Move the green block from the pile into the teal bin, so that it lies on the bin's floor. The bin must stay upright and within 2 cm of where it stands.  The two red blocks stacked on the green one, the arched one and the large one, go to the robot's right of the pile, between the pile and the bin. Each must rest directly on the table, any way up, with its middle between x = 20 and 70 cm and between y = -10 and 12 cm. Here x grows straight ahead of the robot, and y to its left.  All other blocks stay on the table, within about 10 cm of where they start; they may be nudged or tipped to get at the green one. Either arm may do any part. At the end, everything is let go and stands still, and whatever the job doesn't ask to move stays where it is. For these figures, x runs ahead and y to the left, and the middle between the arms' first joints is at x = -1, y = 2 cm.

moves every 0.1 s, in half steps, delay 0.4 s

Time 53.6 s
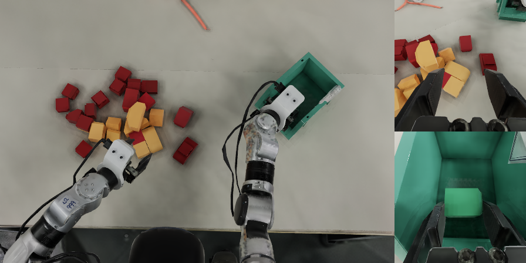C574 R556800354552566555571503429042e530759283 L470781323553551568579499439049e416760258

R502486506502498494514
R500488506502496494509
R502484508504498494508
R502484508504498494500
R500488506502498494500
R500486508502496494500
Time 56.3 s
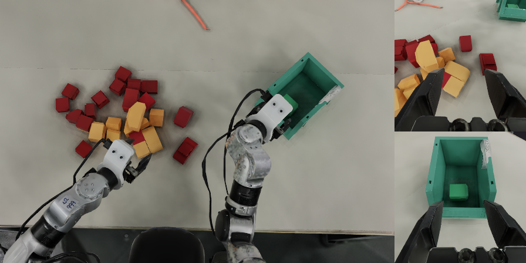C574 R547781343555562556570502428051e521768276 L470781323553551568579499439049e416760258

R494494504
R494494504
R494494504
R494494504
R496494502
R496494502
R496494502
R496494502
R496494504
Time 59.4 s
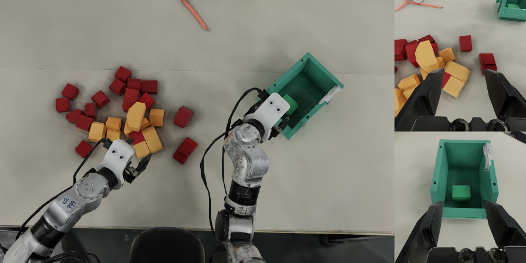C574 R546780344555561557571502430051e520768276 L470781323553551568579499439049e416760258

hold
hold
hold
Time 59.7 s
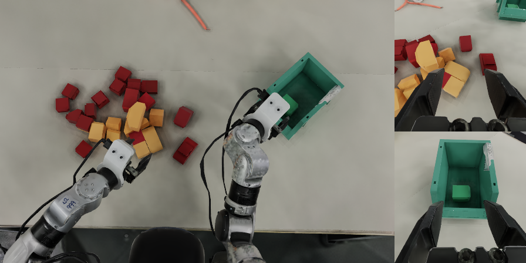C574 R546780344555561557571502430051e520768276 L470781323553551568579499439049e416760258

done
